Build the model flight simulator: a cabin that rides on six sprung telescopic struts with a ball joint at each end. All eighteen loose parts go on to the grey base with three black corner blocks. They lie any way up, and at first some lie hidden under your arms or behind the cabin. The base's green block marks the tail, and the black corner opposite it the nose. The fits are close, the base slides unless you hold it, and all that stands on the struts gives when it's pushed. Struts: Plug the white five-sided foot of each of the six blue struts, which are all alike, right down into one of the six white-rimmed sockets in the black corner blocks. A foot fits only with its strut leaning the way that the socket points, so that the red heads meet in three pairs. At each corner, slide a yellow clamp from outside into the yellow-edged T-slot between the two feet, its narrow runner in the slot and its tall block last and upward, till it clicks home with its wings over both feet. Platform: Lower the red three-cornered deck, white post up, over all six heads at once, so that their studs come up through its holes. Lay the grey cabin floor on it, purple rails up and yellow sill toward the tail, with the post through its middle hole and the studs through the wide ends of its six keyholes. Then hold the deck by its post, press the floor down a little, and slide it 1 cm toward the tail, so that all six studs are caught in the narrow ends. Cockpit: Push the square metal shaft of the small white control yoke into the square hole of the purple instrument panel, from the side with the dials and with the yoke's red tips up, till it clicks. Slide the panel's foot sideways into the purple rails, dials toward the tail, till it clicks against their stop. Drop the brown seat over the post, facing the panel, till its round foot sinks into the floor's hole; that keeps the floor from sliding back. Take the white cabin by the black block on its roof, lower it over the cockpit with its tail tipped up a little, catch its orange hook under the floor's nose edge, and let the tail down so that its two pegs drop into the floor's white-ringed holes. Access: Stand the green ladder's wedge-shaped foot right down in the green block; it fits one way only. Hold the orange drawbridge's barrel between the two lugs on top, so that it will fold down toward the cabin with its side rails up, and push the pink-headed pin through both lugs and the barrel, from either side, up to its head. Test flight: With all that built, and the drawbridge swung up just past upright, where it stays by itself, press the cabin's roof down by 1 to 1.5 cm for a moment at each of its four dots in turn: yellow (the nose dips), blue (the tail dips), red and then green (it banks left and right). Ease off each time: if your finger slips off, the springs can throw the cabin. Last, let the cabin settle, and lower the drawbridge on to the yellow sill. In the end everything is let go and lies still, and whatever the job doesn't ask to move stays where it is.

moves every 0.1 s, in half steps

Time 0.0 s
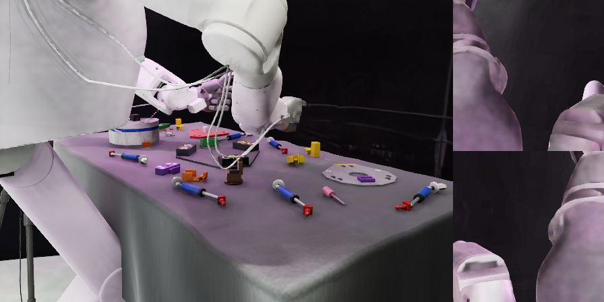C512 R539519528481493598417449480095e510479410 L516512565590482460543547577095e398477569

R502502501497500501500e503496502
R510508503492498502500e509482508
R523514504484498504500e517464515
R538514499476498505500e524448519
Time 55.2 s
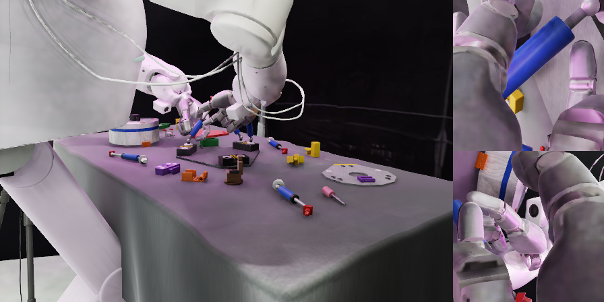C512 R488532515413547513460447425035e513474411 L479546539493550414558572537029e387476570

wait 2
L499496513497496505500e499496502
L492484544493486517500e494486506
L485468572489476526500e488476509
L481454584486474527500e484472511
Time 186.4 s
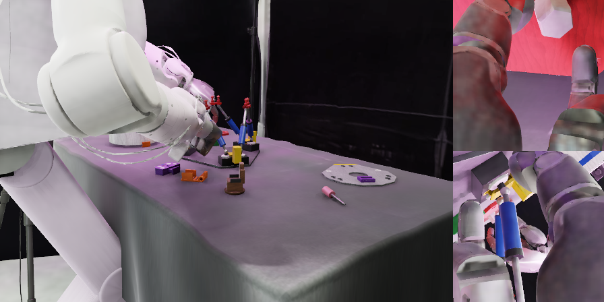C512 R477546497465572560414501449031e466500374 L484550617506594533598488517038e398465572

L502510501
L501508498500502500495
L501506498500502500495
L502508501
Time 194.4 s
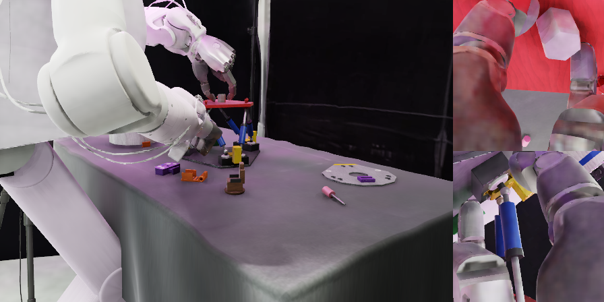C512 R477546497465572560414501449032e466500374 L501518528517595528597488481032e404459572

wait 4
L500480496499502502500e499498502
L498442487499506502500e496496502
L495438488499508502500e495498501
L498472496e497500501
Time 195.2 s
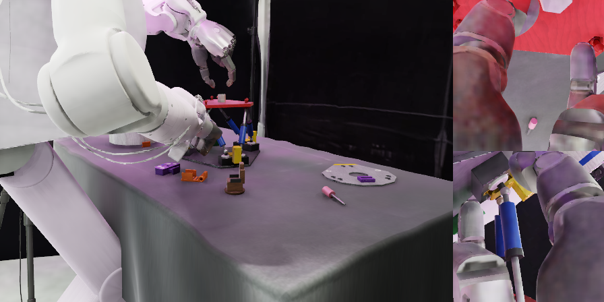C512 R477546497465572560414501449032e466500374 L500508526517595526597489477032e404458572

hold
hold
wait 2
R520488493501498494500e516488493
R559460479506494478500e545460478
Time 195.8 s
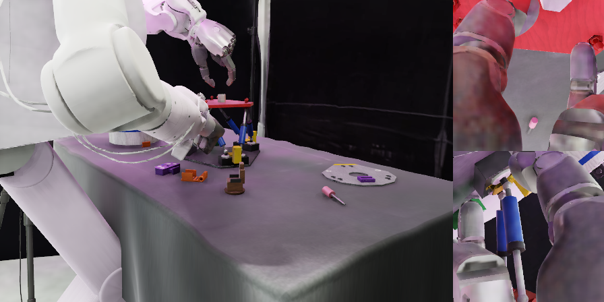C512 R481544496468573560415506448032e468497372 L500508526517595526597489477032e404458572

R582438472508490467500e564438470
R562448478505490473500e550446478
R524478491503496488500e521476492
R504496498
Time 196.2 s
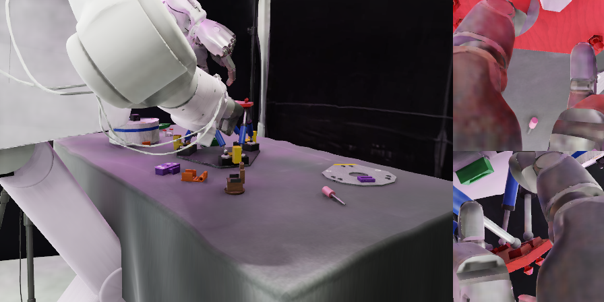C512 R491536493476575561420520444032e477489369 L500508526517595526597489477032e404458572

hold
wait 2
R507500504501500498500e504502505
R529502515506498490500e513506513
R554502527512498479500e527510525
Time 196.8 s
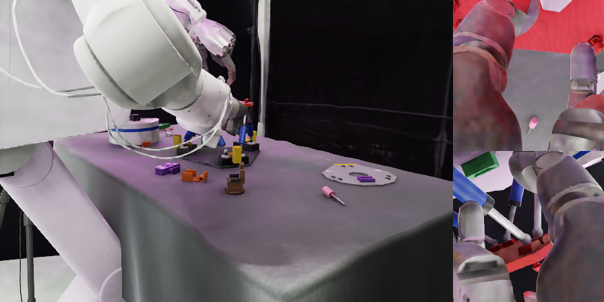C512 R496536495480574564421526444032e479489371 L500508526517595526597489477032e404458572

R572498536516498470500e537510536
R585494541518494462500e545508543
R593488543519490456500e550504548
R594480542519488453500e553496552
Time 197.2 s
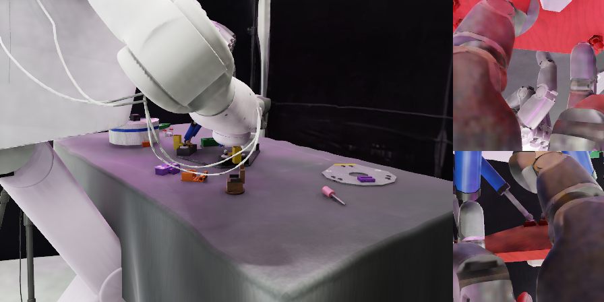C512 R515535503498568573437556446032e489490380 L500508526517595526597489477032e404458572

R590474537515486451500e552488549
R579470531512486452500e547484546
R567470524508486458500e539482540
R552476514505488468500e531484530
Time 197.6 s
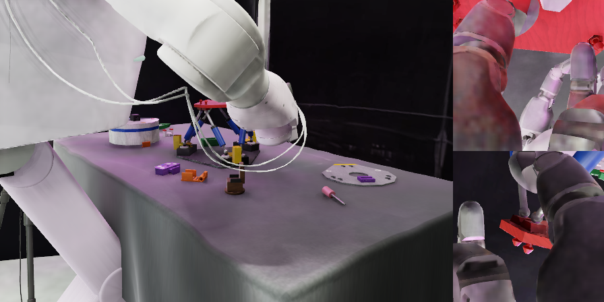C512 R530530509511561579463576446032e498488389 L500508526517595526597489477032e404458572

R530486508502494480500e518488517
R510496503501498491500e506496506
hold
hold
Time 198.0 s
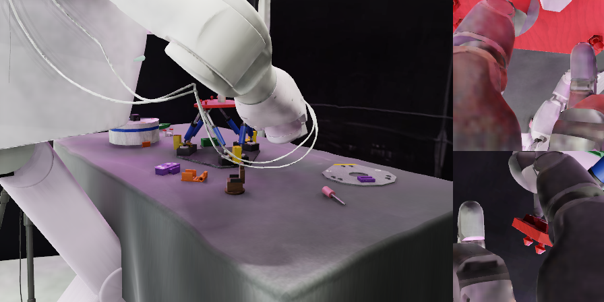C512 R533528510514559580472579446032e501486391 L500508526517595526597489477032e404458572

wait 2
R505510499495498497500e504496505
R523540488479492488500e513488513
R548572470459486478500e526476522
R578588446445484472500e534464529
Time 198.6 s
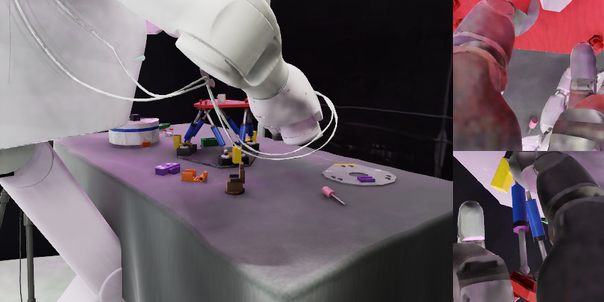C512 R541540504516574565485567428032e504482394 L500508526517595526597489477032e404458572

R611584414436486467500e537454531
R637564386430490466500e537446531
R648534364429494470500e532444528
R640502362438500475500e526448522
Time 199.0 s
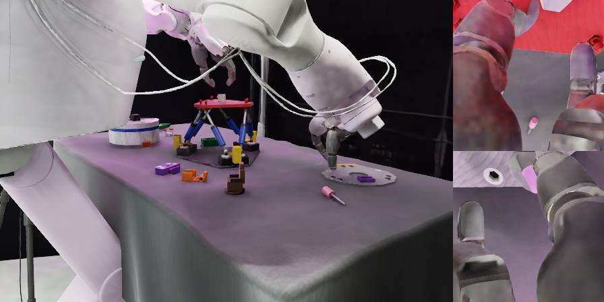C512 R567552481531591527502528404032e511472400 L500508526517595526597489477032e404458572

R611482382453504481500e517458515
R566480427472504488500e509474508
R522492474489502496500e503490502
R503500495
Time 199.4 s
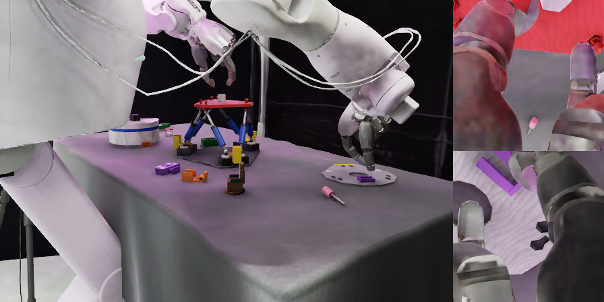C512 R583550464540592504501504400032e514467402 L500508526517595526597489477033e404458572

hold
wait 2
R502506501500500500507
R502512501500500500507
R501512503
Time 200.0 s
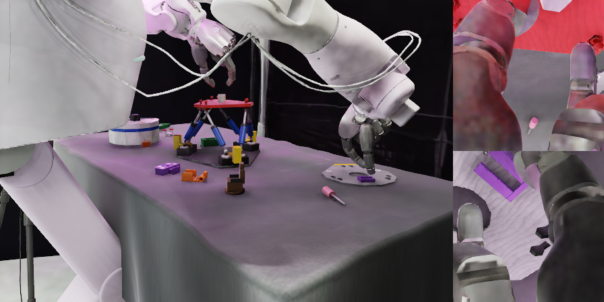C512 R583551464540592504501504400037e514467404 L500508526517595526597489477033e404458572

R501510503
R501508503e506486517
R501508503e508482518
R503504502
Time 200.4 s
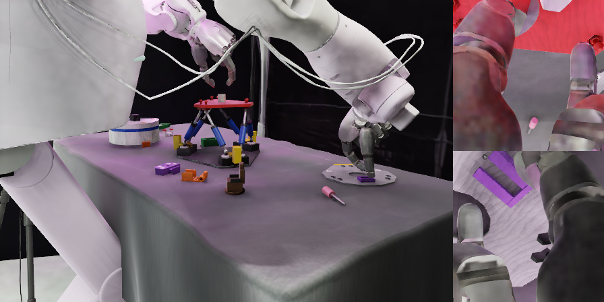C512 R583553464540592504501504400037e515466406 L500508526517595526597489477033e404458572

R500508500
R502508501
R501508503
R499508502e506488517
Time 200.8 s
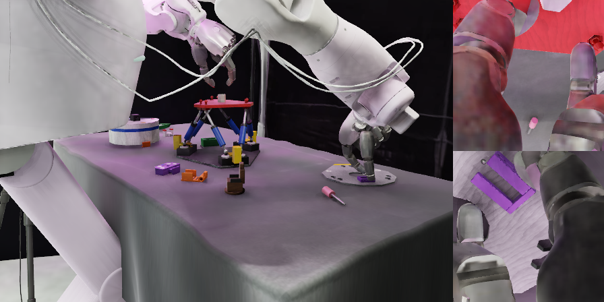C512 R583555464540592504501504400037e515467408 L500508526517595526597489477033e404458572

R499508502e507484520
R503502502
R502504501500500500493
R500506500502500501493
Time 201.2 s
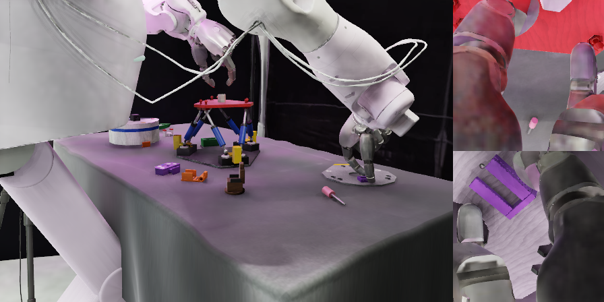C512 R584556465540592504501504400035e516465411 L500508526517595526597489477033e404458572

R497506501
R499504502500500500495e504490514
R499504502500500500495e504488516
R500504500498500499492
